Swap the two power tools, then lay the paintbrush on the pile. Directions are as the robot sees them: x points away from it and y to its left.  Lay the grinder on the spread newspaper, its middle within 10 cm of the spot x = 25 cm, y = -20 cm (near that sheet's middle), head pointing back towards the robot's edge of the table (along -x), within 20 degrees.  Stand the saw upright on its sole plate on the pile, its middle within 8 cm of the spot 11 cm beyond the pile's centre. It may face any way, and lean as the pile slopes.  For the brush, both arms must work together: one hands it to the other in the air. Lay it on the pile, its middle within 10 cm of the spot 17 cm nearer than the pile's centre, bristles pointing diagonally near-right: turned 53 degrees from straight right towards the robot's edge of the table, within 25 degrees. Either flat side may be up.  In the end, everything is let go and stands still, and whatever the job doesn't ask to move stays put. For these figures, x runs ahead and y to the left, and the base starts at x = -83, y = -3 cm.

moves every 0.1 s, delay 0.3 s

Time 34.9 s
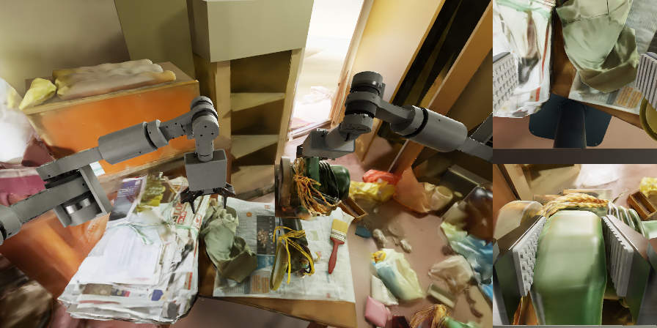C540 R553610389508573568600498490037e619560337 L478639360497600504597502524078e416579330 E500539

R499496502 B499508520
R499495503 B499508520
R499495503 B499508520
R499496503 B499508519
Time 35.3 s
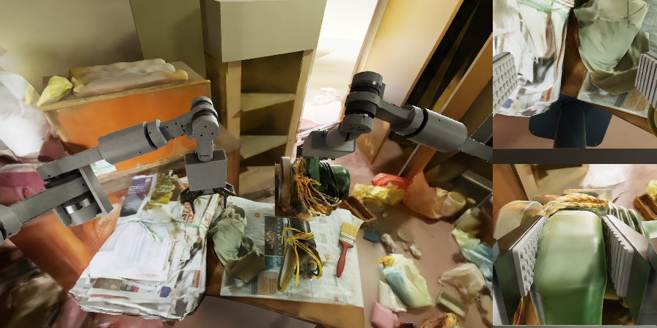C540 R553610389508573568599498490037e619560337 L478639360497600504597502524078e416579330 E500539

R499496503 B499508519
R499495502 B499508519
R499495502 B499508520
R499496503 B498508520
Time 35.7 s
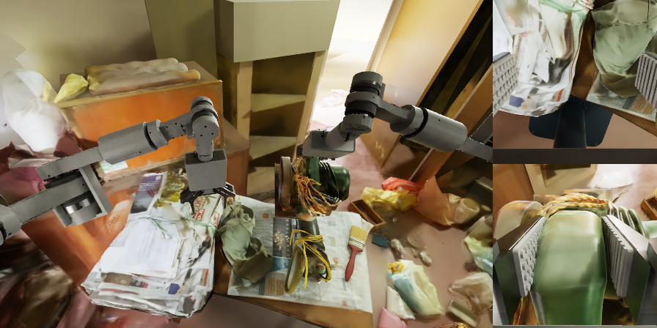C540 R553610389508573568600498490037e619560337 L478639360497600504597502524078e416579330 E500539

R499496503 B498508520
R499495503 B499508520
R499495503 B499508519
R499496502 B499508519
